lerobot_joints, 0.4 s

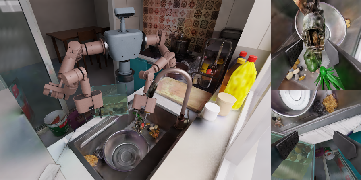R joints -43 59 79 -101 47 138 23, 425 -410 62, 1 0 -100, 2 -100 0, 82. L joints 6 110 17 -53 -76 43 -47, 543 -139 -1, 36 -44 -82, -62 -77 15, 50. Camera 1101 -463 706, -73 38 -56, 46 89 0
{"right_j1.pos": -43.2, "right_j2.pos": 58.7, "right_j3.pos": 78.6, "right_j4.pos": -101.0, "right_j5.pos": 47.3, "right_j6.pos": 137.9, "right_j7.pos": 22.8, "right_grip.pos": 100, "left_j1.pos": 6.3, "left_j2.pos": 110.4, "left_j3.pos": 17.5, "left_j4.pos": -52.7, "left_j5.pos": -75.8, "left_j6.pos": 43.0, "left_j7.pos": -47.5, "left_grip.pos": 61}

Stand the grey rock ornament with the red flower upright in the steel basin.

{"right_j1.pos": -42.3, "right_j2.pos": 59.3, "right_j3.pos": 78.5, "right_j4.pos": -99.7, "right_j5.pos": 46.9, "right_j6.pos": 137.7, "right_j7.pos": 22.8, "right_grip.pos": 100, "left_j1.pos": 6.0, "left_j2.pos": 110.9, "left_j3.pos": 17.8, "left_j4.pos": -52.3, "left_j5.pos": -75.4, "left_j6.pos": 43.5, "left_j7.pos": -48.3, "left_grip.pos": 10}
